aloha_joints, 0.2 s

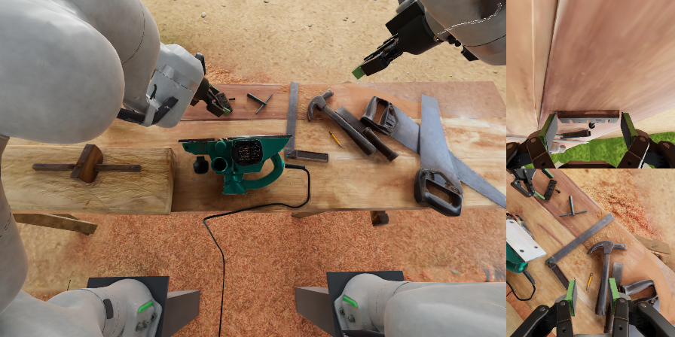R joints 1 -15 -3 -142 29 140 -68, 512 -270 273, 30 32 -90, 73 -68 0, 45. L joints -22 36 5 -113 -75 152 -63, 616 86 9, 22 -49 -85, 91 41 0, 87. Camera 68 5 694, 40 -3 -91, -2 -100 2
[-0.379, 0.621, 0.093, -1.976, -1.316, 2.661, -1.107, 0.99, 0.024, -0.269, -0.061, -2.471, 0.499, 2.438, -1.189, 0.52]

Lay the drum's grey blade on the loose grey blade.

[-0.384, 0.593, 0.100, -1.998, -1.300, 2.656, -1.124, 1.00, 0.024, -0.269, -0.061, -2.471, 0.499, 2.438, -1.189, 0.51]
